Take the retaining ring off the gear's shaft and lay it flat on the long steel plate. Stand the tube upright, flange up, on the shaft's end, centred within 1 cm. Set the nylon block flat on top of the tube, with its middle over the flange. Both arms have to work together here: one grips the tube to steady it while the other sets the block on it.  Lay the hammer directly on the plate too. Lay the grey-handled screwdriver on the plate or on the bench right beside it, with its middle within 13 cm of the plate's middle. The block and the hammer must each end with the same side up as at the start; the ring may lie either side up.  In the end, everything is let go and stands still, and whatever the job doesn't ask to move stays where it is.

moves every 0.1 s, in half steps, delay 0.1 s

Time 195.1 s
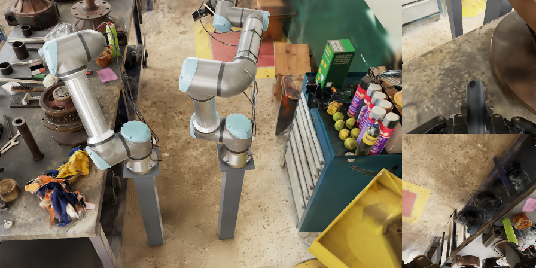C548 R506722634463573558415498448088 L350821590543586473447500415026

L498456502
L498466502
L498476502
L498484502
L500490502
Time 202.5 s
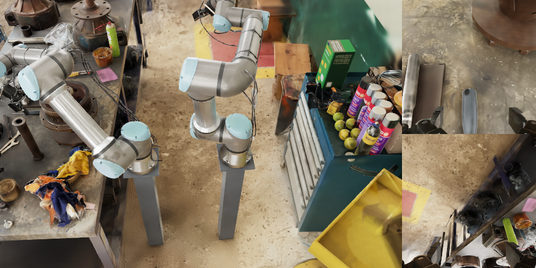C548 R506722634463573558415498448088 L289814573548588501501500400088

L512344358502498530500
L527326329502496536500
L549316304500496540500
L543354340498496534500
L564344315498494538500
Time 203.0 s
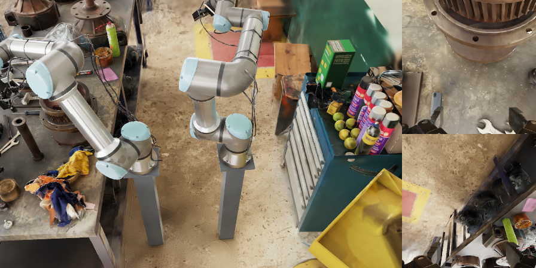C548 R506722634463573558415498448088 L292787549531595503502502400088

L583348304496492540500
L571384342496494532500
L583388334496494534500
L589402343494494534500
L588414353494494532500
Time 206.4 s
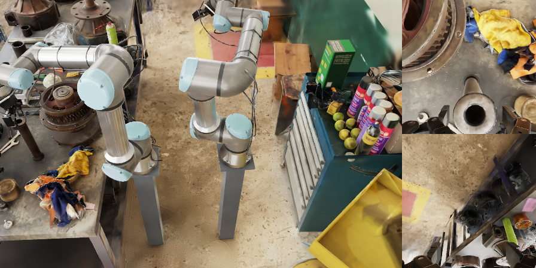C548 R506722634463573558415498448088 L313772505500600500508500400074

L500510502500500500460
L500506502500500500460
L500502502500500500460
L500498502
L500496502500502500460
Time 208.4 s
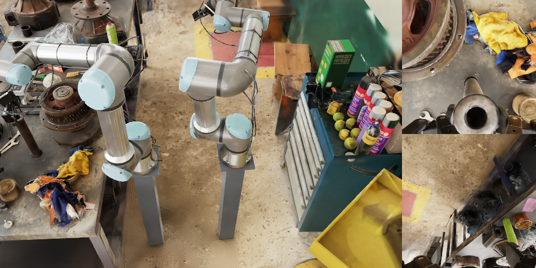C548 R506722634463573558415498448088 L313767506500600500508500400060

hold
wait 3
L500492506
L495460518
L494412538
L495356558
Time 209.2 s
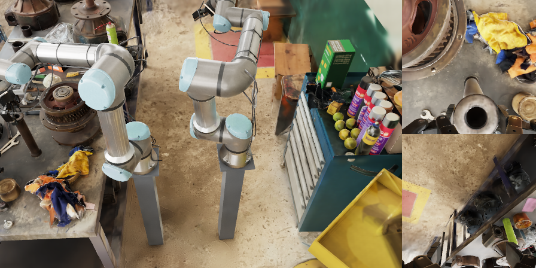C548 R506722634463573558415498448088 L312765506500600500508500400060

L504304574
L522262583
L525306565
L543290562
L563284553
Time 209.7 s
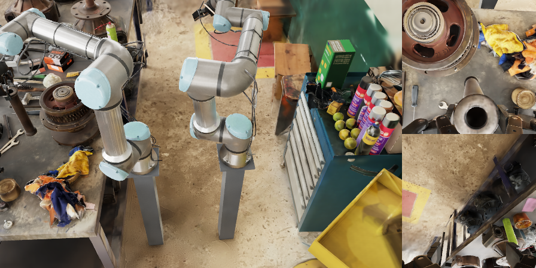C548 R506722634463573558415498448088 L313737516500600500508500400060

L580274548
L592280539
L593308527
L577356516
L554406509
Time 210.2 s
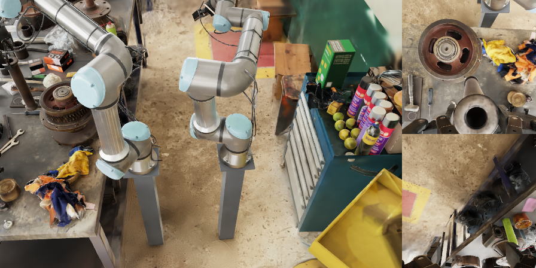C548 R506722634463573558415498448088 L324706523500600500508500400060

L532446504
L518472503
L508486502
L504494502
hold
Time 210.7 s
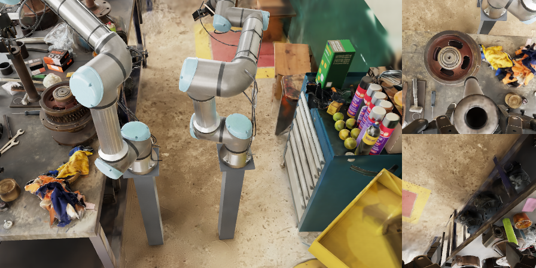C548 R506722634463573558415498448088 L329696524500600500508500400060

hold
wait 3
L509504515
L537508552
L577516596
L613520630
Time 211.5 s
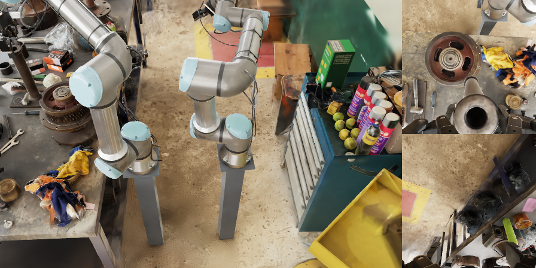C548 R506722634463573558415498448088 L331697526500600500508500400060

L633524639
L620522617
L588516581
L556510547
L531504524
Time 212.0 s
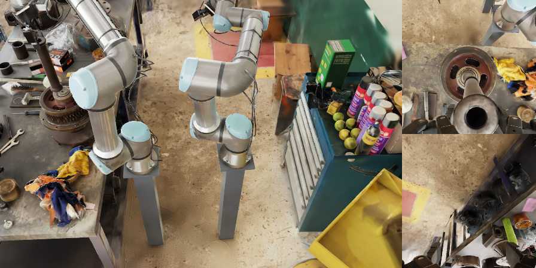C548 R506722634463573558415498448088 L347699544500600500508500400060

L515502511
L508500504
hold
hold
hold
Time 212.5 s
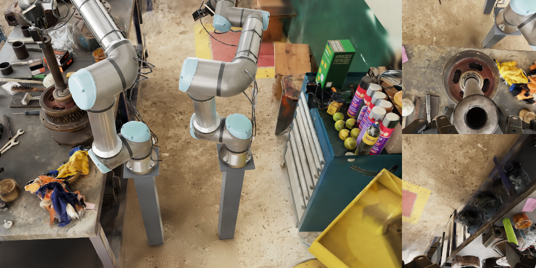C548 R506722634463573558415498448088 L350700547500600500508500400060

L496500498
L496500498
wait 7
L502510500
L502518500
L502526500
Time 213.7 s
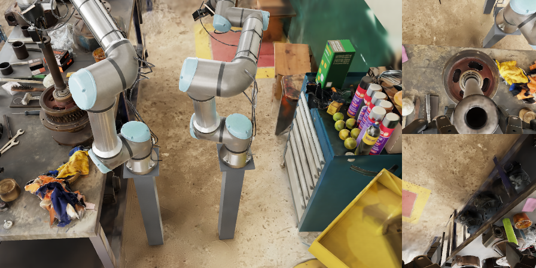C548 R506722634463573558415498448088 L350700546500600500508500400060

L502532500
L502530500
L502526500
L502518498
L502512498
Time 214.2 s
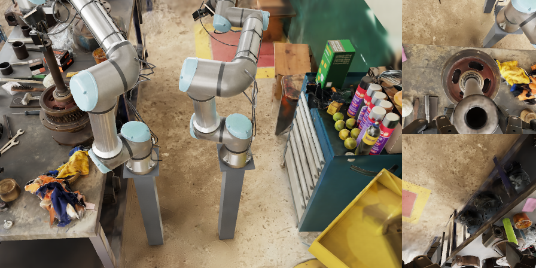C548 R506722634463573558415498448088 L350704546500600500508500400060

L502506498
hold
L500502500500500500528
L500502500500500500529
L500502500500500500529
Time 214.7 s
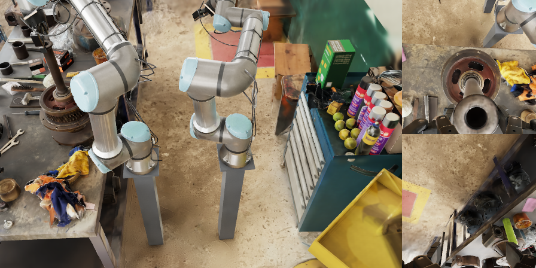C548 R506722634463573558415498448088 L350705546500600500508500400060

L500502500500500500529
L502502498500500500527
L502504498500500500511
L500502500
L500502500
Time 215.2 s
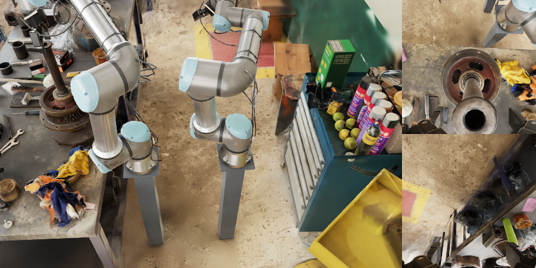C548 R506722634463573558415498448088 L350705546500600500508500400088

L500490500
L500478500
L500466500
L500458500
L500464500
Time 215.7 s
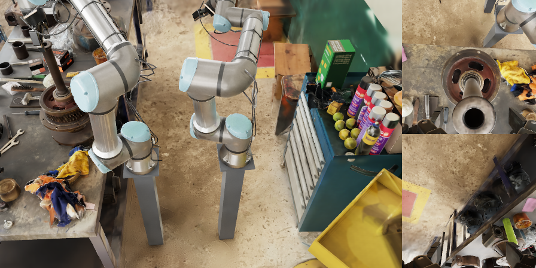C548 R506722634463573558415498448088 L350703546500600500508500400088

L500462500
L500460502
L498468502
L498468502
L498468502
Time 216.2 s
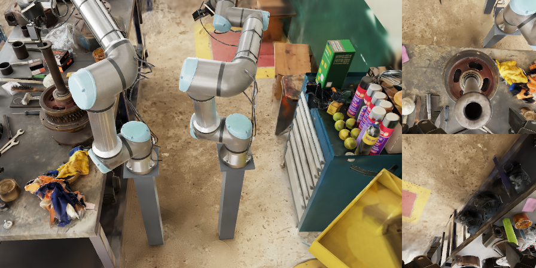C548 R506722634463573558415498448088 L350698546500600500508500400088

L500474500
L500482500
L500490500
L500494500
hold
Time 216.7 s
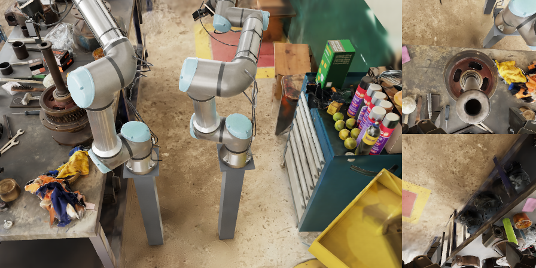C548 R506722634463573558415498448088 L350695546500600500508500400088

hold
hold
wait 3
L490504491
L468516468502500502500
L436532430504500504500
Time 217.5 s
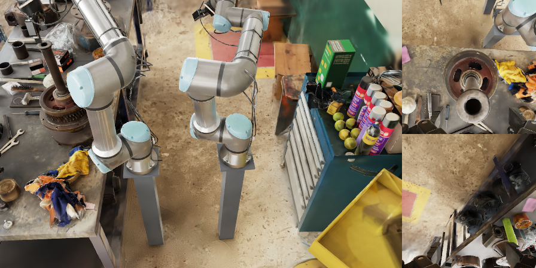C548 R506722634463573558415498448088 L350694546500600500508500400088

L402552383506500508500
L377570327505500514500
L368586277505500518500
L396570310503500516500
L408578279501500518500
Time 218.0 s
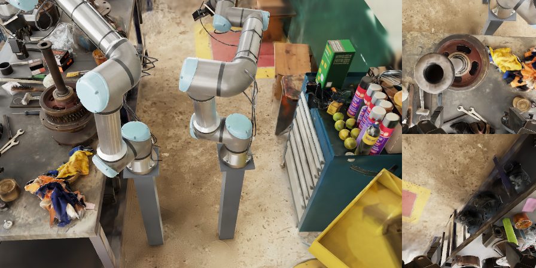C548 R506722634463573558415498448088 L335702528495600503508503400088

L425582256497500518500
L447566303497500514500
L462570284495500516500
L480570285493500514500
L491566291491500514500
